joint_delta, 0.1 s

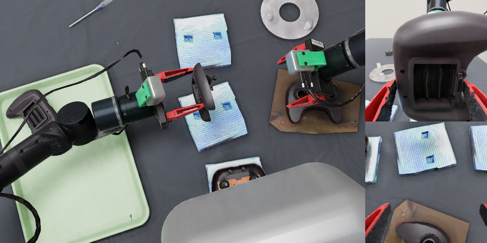R joints 20 115 -63 10 -42 -39, 375 -228 113, 8 66 -75, 99 -16 -4, 88. L joints -9 150 -87 -89 28 122, 410 -31 160, -2 -100 0, -100 2 0, 65. Camera 174 68 1002, 21 -7 -98, -31 -95 0

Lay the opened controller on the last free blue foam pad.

R463504447723576265500 L500500500500500500460
